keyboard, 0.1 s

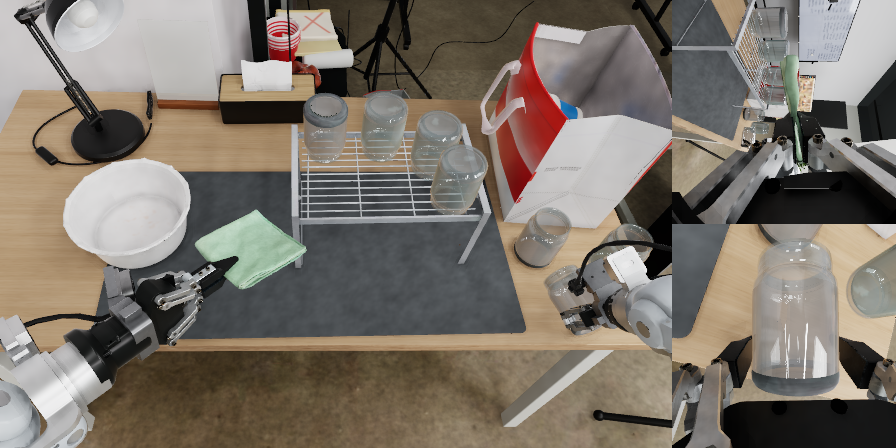R 484 821 415, 10 88 46, 91 -27 32, 75. L -104 531 319, 67 15 73, 3 -98 18, 6. Camera 857, 3 81 58, 100 -4 0

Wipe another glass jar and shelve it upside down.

R> a13 r6 w2 q3 x41 L> x6
